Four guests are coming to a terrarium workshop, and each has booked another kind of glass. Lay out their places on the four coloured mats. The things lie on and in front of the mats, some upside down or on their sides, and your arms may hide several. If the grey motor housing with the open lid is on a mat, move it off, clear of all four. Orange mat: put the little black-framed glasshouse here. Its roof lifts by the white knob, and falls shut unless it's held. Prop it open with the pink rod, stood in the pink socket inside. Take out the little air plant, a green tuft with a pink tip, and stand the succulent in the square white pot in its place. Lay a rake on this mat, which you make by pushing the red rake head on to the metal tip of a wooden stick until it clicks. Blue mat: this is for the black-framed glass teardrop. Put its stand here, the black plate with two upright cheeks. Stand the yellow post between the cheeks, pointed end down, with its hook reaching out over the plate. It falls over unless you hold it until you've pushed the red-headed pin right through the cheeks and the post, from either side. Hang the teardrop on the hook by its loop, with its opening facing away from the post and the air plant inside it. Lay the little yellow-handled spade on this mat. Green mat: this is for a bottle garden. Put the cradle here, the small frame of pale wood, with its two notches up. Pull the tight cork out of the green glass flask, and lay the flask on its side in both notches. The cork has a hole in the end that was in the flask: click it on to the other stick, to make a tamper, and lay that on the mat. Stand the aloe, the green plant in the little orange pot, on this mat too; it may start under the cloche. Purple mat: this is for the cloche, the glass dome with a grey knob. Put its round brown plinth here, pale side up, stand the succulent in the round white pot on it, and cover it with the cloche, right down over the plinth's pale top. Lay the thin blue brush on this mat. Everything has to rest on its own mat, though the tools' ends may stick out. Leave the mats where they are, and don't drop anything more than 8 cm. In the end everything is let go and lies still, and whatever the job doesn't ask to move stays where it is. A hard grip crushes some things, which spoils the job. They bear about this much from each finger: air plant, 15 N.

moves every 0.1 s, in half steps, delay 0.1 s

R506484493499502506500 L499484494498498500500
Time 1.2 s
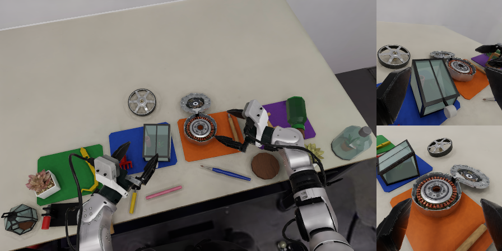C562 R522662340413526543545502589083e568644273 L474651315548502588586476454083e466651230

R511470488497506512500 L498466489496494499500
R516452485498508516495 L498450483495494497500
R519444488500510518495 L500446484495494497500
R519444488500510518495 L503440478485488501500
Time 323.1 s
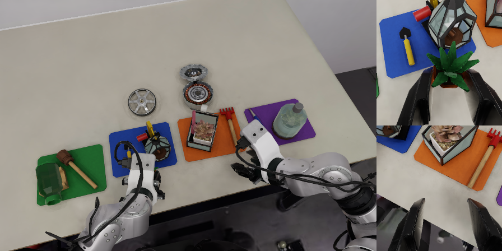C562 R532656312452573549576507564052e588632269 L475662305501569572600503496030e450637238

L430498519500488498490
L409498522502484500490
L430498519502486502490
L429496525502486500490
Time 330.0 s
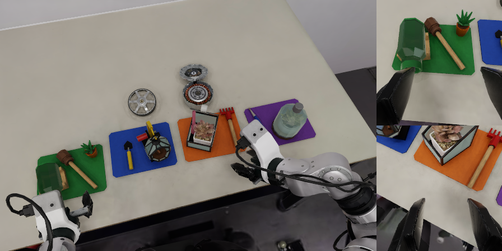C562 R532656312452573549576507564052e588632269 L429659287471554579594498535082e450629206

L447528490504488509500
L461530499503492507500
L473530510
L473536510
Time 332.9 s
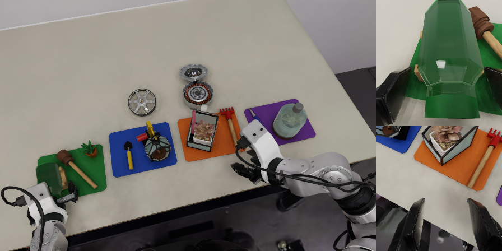C562 R532656312452573549576507564052e588632269 L414677298464551578591500542082e451639223

hold
L502498502500502500460
L502498502500502500460
L502498502500502500460
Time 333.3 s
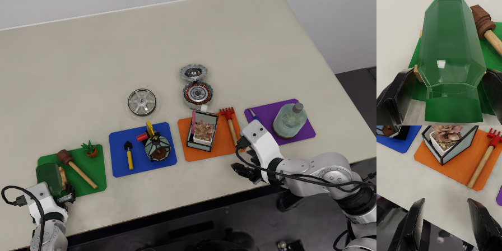C562 R532656312452573549576507564052e588632269 L414677298464551578591499542064e451639223

L502498502500502500460
L500498502500502500460
L500500502500502500460
hold
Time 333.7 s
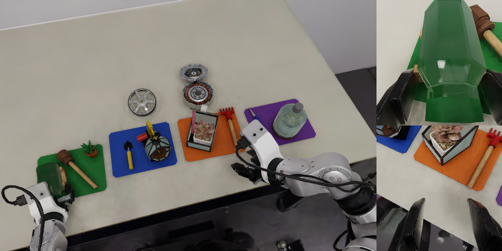C562 R532656312452573549576507564052e588632269 L414677298465551579591499541064e451639223

hold
hold
hold
L497500503
L494498507500502500490
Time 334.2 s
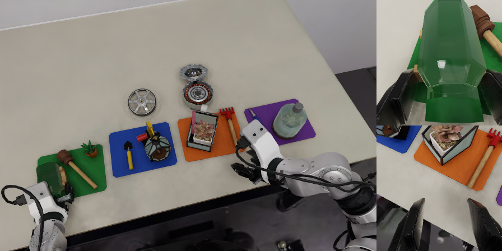C562 R532656312452573549576507564052e588632269 L414677299466551579591499540064e451639224

L494498509500504500490
L492498508500506500490
L492498508
L490500508500504502490
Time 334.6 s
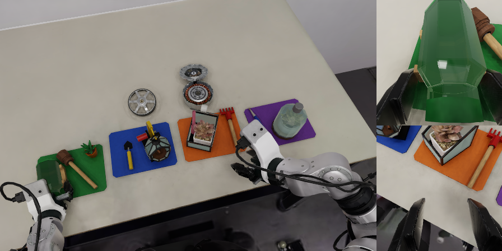C562 R532656312452573549576507564052e588632269 L413677300468551580593499538064e450638226

L490498508500504502490
L490498510500506502490
L492498506
L495498503
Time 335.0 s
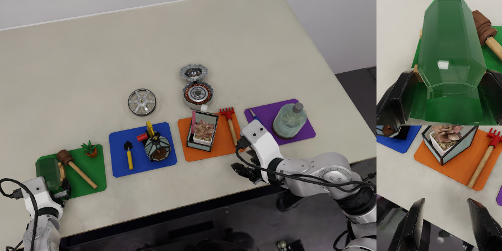C562 R532656312452573549576507564052e588632269 L412677302470552580594500535064e449638228

L498498500502500500520
L498498500502498500520
L498498500502498500517
hold
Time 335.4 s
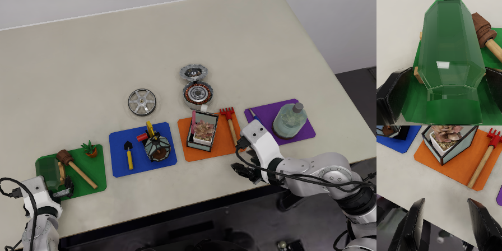C562 R532656312452573549576507564052e588632269 L412677302470551581594500535082e449638228

hold
hold
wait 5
L504494491
L509488479
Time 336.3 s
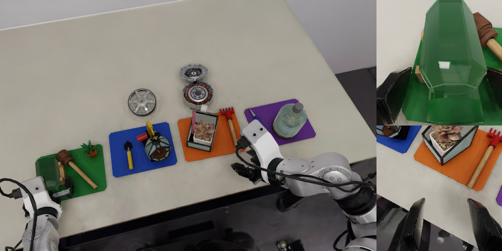C562 R532656312452573549576507564052e588632269 L412677300469551580593500535082e449638226

L512480474
L512474476
L514468476
L514464473
